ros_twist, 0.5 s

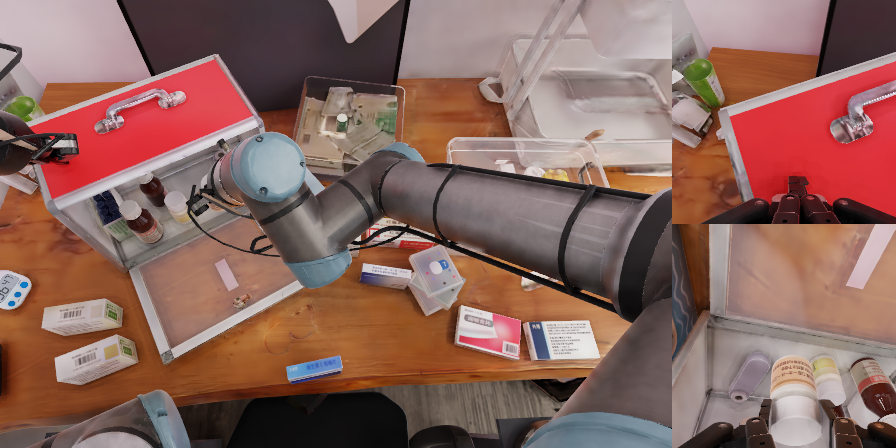R 457 184 143, 41 43 -80, -68 73 4, 41. L 442 383 261, 48 7 -87, 13 -99 -1, 0. Camera 79 -3 753, 45 -3 -89, -3 -100 2

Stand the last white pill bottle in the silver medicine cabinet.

right_twist: {linear: {x: 0.007, y: 0.008, z: -0.010}, angular: {x: 0.02, y: -0.05, z: 0.09}}
right_gripper: {position: 0.001}
left_twist: {linear: {x: 0.000, y: 0.000, z: 0.000}, angular: {x: 0.00, y: 0.00, z: 0.00}}
left_gripper: {position: 0.000}
